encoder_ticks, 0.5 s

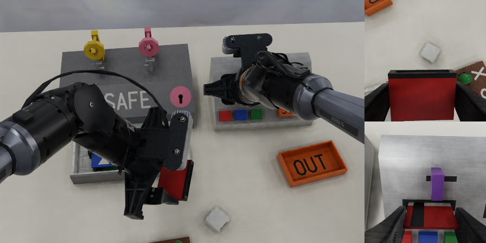R joints 21 120 -83 -28 31 48, 470 -98 91, 56 0 -83, 2 -100 0, 47. L joints -31 95 -63 -35 54 95, 257 41 155, 0 -52 -85, -97 22 -13, 63. Camera -16 37 729, 55 -2 -84, -4 -100 0
2289,3415,1102,1729,2403,2590,47,1695,3123,1333,1653,2661,3130,63

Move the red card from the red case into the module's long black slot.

2286,3413,1110,1723,2384,2593,60,1695,3123,1333,1653,2661,3130,22
